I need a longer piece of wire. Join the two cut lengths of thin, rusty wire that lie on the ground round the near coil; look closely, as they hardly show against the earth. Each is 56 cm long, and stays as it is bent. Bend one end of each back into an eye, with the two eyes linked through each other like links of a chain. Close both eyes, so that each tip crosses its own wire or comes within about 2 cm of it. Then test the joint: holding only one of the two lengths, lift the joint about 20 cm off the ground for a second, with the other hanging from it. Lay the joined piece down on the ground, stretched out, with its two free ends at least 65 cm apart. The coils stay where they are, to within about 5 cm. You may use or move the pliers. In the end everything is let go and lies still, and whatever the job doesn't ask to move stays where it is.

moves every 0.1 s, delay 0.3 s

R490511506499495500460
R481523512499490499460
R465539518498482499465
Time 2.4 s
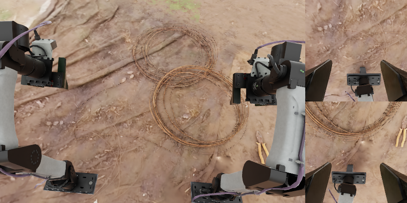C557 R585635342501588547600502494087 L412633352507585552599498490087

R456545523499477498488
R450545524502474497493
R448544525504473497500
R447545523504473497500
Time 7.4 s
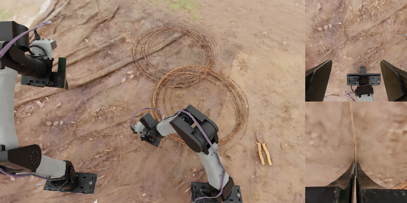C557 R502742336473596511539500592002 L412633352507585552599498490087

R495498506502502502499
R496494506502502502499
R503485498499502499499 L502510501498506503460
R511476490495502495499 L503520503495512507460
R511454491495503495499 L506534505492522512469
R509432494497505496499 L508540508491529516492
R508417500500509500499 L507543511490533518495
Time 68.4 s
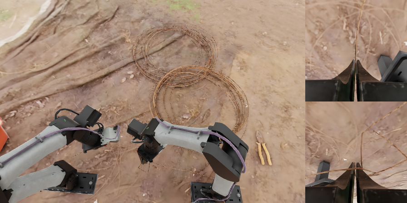C557 R495705304493600493569500427008 L442698315531595505519499402001

R502500496499497499500 L502498501
R509486495499497499500 L502498501
R516472494499497499500 L502498501
R528453502500499500500 L502498501
R540443509500501499500 L501498502
R550457527500504497540 L501498502
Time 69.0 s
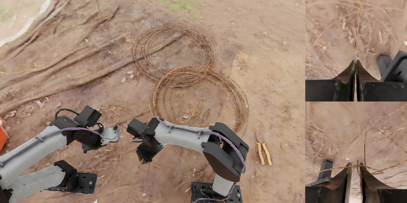C557 R494703305491599494568502427014 L442698315531595505519499402001

R556478538499505494540 L501498502
R559500545499505492540 L501490502
R558510547500504492534 L501482502
R558512546501503492527 L501469502
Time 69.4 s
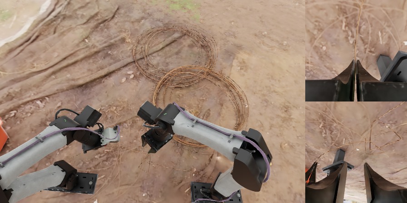C557 R501683316482598503562514422042 L442698315532595505519498402001

R558512546502503493510 L502460503
R560514544502503493500 L500462501
R562516543502503493500 L498467498
R564517539503503493500 L497481495
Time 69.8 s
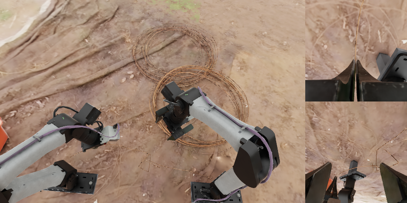C557 R519681335485598510550517415086 L442693315532595505519499402001

R567516536503503493500 L497490496
R562515528502502493500 L498495497
R556515522501501493500 L499496499
R543515514499499494500 L500496501
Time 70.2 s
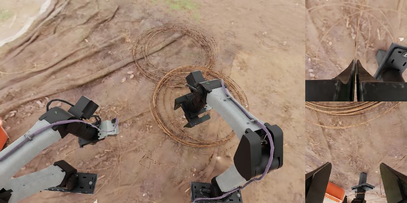C557 R541681350490598518540521411087 L443684316532594506519499402001

R534515509498498495500 L501495502
R519515503497497496500 L501495503
R509515499496496497500 L501496503
R503515497495496497500 L501498502
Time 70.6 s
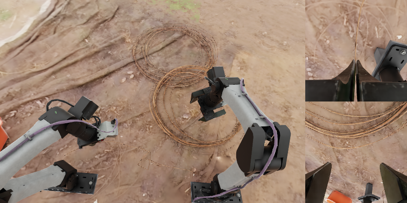C557 R559681358496597524534524409087 L442684315531595504519498402001

R502515496495496498500
R502515496495497498500
R501515497495497498500
R501513497495498498500
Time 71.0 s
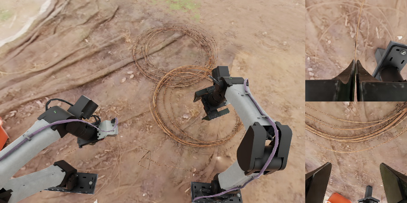C557 R562681359497597526534525409087 L442683315532595505519499402001

R501509496497498499500
R500504497
R500502497
R500502497
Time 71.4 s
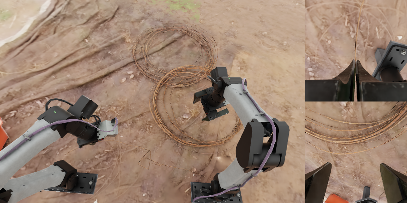C557 R563684359498597522536522409087 L442683315532595505519499402001

R500502497
R500502497
R500501498
R500500498
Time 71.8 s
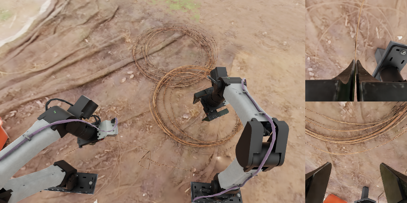C557 R563685359498597522538521410087 L442683315532595505519499402001

hold
hold
hold
hold
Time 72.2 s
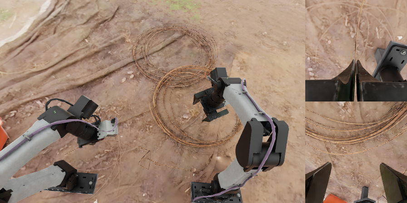C557 R563685359498598521538521410087 L442683315532595505519499402001

hold
L497511509499502500500
L494521517497504500500
L491532524496505500500
L489540527495507500500
L489543526496509500500
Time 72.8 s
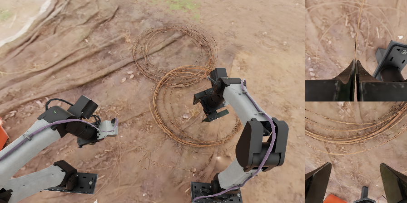C557 R563686358498598521538520410087 L442683316532595505518499402001

L494531519499508499500
L492530519499509498500
L489533519498508498500
L483540521496508499500
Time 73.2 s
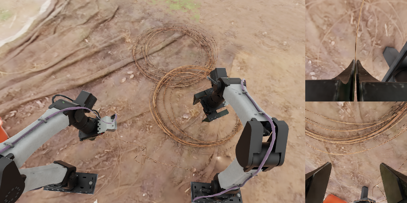C557 R563686358498598521538520410087 L438693324530596498515493401001

L487533514497507499500
L486531513497507499500
L483532514497507499500
L478538516495507499500
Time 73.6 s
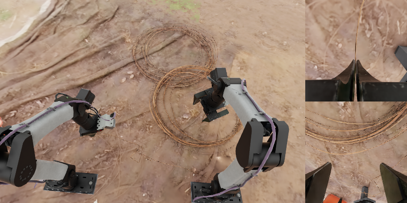C557 R563685358498598522538521410087 L434701332529595495509491401001

L484529513497506499500
L483526516499507499500
L480526517499507500500
L473533517497507500500
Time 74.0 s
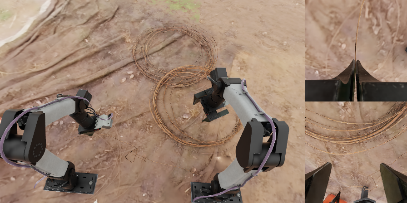C557 R563685359498598522538521410087 L428711336529595488504487401001

L478527510497505501500
L475526508497506502500
L471526508497506502500
L465532509495506503500
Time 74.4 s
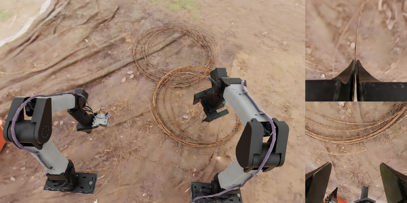C557 R563685359498598522538521410087 L423718343529595486499486401001

L470527502495505503500
L469524500495505503500
L469521498496505503500
L467522498495504503500
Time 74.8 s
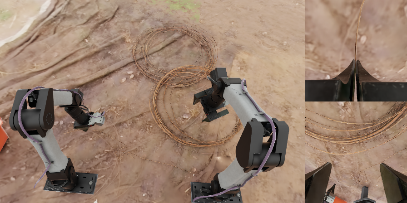C557 R563685359498598522538521410087 L415725348529595485496485401001

L468521494494503503500
L477517491494503502500
L481514489494503502500
L483512487494503502500
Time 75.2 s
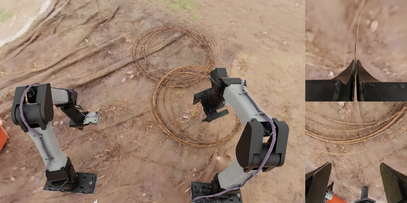C557 R563685359498598522538521410087 L406730352527595485493486401001

L483512487493502502500
L484512486493501502500
L486512484492501502500
L487512482492501501500
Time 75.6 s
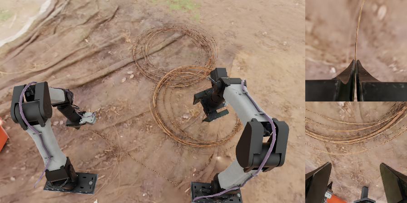C557 R563685359498598522538521410087 L401732354526595485491487401001

L487511482492501501500
L488511482492500501500
L491510481492500501500
L495510480491501501500
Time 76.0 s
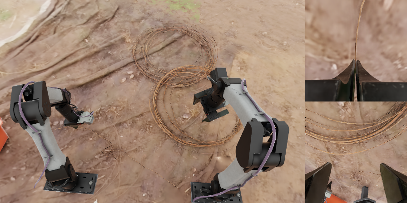C557 R563685359498598522538521410087 L398733356525596486491488401001

L496509480491501501500
L496509479491500501500
L497509479491500501500
L497509478491500501500
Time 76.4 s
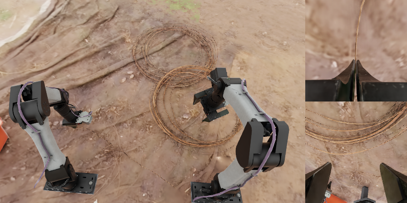C557 R563685359498598522538521410087 L396733356525596487491489401001

L498508480492500501500
L499505483493500500500
L501502487495500500500
L502502490496500499500
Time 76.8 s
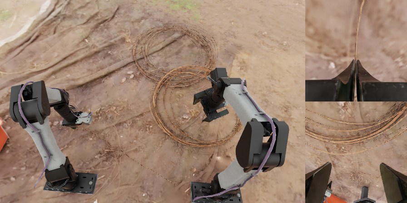C557 R563685359498598522538521410087 L395734355524596484491486401001

L503501493
L502501495
L502501497
hold
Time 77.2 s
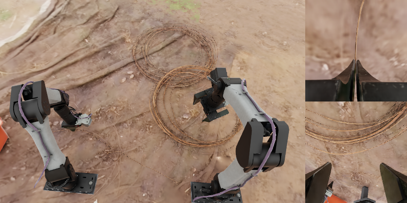C557 R563685359498598522538521410087 L395735352523595480491482402001

hold
hold
hold
L501498501503500498500
